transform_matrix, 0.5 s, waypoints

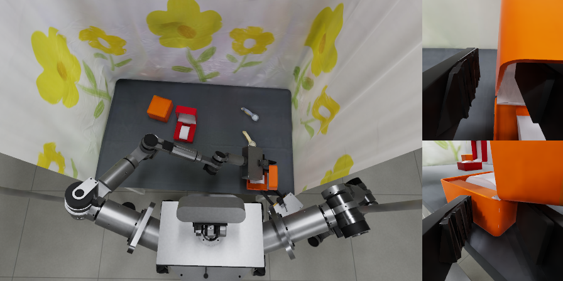R 135 -263 22, 75 64 -14, 65 -76 0, 43. L 229 -275 99, -3 -84 -54, -100 2 1, 33. Camera -27 -3 1301, 30 1 -95, 3 -100 0
right matrix: 0.110 0.647 0.755 0.135 0.089 -0.763 0.641 -0.263 0.990 -0.003 -0.141 0.022; gripper: 0.043
left matrix: -0.002 -1.000 -0.026 0.229 -0.536 0.023 -0.844 -0.275 0.844 0.012 -0.536 0.099; gripper: 0.033

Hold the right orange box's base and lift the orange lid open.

right matrix: 0.110 0.647 0.754 0.135 0.089 -0.762 0.641 -0.263 0.990 -0.003 -0.141 0.022; gripper: 0.042
left matrix: -0.010 -1.000 -0.024 0.230 -0.538 0.026 -0.843 -0.280 0.843 0.004 -0.538 0.098; gripper: 0.032
